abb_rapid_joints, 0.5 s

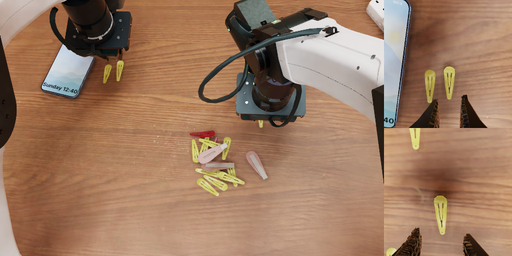R joints 27 111 73 -45 4 28, 349 -85 40, 18 1 -98, 1 -100 -1, 36. L joints -7 124 97 -55 -1 -9, 445 185 58, 14 0 -99, 0 -100 0, 17. Camera -6 -24 699, 44 8 -90, 7 -100 -6
T_ROB_R: MoveAbsJ [27.2,111.1,73.4,-45.1,4.0,28.4], vmax, fine, tool0;
T_ROB_R: g_MoveTo 35.5;
T_ROB_L: MoveAbsJ [-7.4,123.7,97.3,-55.0,-1.4,-8.8], vmax, fine, tool0;
T_ROB_L: g_MoveTo 16.6;

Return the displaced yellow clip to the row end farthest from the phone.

T_ROB_R: MoveAbsJ [26.8,112.3,74.8,-44.9,4.0,26.9], vmax, fine, tool0;
T_ROB_R: g_MoveTo 23.7;
T_ROB_L: g_MoveTo 15.6;
